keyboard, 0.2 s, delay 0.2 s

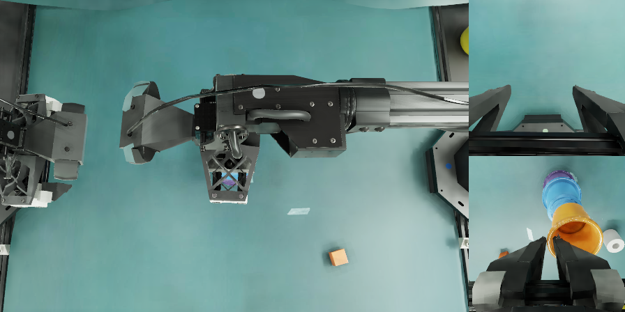R -1 561 124, 1 100 0, 5 0 100, 6. L -252 622 124, 25 97 -1, -2 0 -100, 65. Camera 790, 0 98 21, 100 0 0

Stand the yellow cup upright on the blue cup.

R> f3 x6
